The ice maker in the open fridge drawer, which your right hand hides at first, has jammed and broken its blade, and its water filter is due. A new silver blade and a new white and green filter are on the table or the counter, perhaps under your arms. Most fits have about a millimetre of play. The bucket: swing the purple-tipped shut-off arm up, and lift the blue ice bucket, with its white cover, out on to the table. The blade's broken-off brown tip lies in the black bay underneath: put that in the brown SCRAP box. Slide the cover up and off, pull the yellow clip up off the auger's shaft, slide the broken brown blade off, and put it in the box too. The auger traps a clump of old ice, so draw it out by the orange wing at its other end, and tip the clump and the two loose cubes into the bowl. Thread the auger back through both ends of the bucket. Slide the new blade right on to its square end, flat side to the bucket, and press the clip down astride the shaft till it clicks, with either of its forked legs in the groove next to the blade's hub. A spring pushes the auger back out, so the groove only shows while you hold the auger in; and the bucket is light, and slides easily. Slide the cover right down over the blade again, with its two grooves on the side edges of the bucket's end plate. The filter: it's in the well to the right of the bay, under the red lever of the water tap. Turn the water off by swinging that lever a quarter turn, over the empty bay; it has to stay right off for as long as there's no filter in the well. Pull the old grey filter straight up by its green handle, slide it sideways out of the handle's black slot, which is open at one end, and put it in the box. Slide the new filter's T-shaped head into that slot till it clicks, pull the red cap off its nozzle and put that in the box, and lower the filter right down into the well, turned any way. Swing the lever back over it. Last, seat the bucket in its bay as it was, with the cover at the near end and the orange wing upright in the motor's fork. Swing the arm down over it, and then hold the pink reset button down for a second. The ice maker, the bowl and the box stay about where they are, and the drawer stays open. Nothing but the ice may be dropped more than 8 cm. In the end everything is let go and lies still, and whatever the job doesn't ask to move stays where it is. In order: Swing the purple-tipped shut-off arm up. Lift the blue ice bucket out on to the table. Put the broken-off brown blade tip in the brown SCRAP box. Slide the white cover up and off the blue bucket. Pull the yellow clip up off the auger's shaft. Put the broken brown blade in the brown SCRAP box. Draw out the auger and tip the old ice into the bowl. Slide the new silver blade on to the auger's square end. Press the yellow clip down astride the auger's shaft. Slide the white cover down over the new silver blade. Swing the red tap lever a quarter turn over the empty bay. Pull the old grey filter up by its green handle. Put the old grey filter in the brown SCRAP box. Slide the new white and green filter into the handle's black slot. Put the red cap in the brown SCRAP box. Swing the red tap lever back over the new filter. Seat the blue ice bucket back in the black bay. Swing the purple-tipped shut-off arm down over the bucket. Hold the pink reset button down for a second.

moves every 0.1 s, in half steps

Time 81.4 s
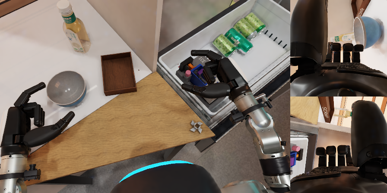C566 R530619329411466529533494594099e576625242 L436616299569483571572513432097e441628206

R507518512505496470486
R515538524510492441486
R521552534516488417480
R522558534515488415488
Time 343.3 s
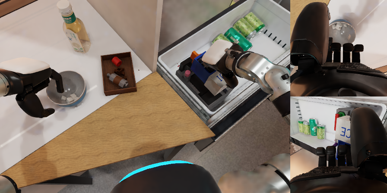C566 R558647336505599488441512580061e577593269 L436621305534594491475499403047e427596245

R504536501
R504546499
R502548499
R502534499
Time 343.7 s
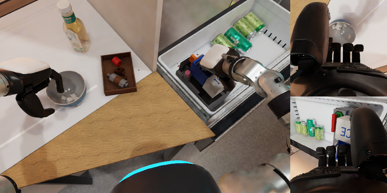C566 R558653336505599488441513580061e577595270 L436621305534594491475499403047e427596245

R505518497
R505510497
R503508497
R503508497
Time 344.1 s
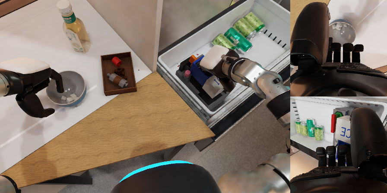C566 R558654337505599488441512580061e577595270 L436621305534594491475499403047e427596245

R503508497
R503506497
R500506498
hold
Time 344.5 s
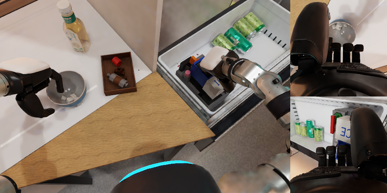C566 R558654336505599487441513580061e577595270 L436621305534594491475499403047e427596245

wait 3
R502504500
R502510499498502500490
R500518498
R500524500
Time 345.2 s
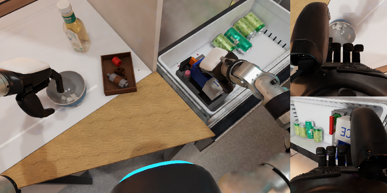C566 R559657336505599486442514580061e577596270 L436621305534594491475499403047e427596245

R502528500
R502528500
R500528500
R500528502
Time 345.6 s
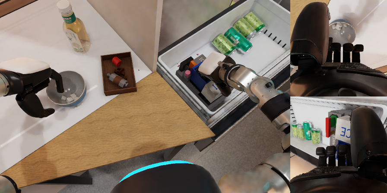C566 R559662336505599486442514581061e577598270 L436621305534594491475499403047e427596245

R500518502
R501506502
hold
hold
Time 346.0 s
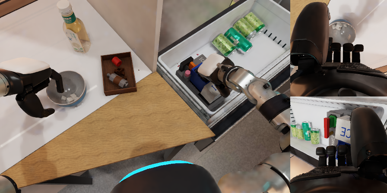C566 R559663336505599486442514581061e577600271 L436621305534594491475499403047e427596245

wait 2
R498504500
R500508502
R500510502
R498512500
R500512500
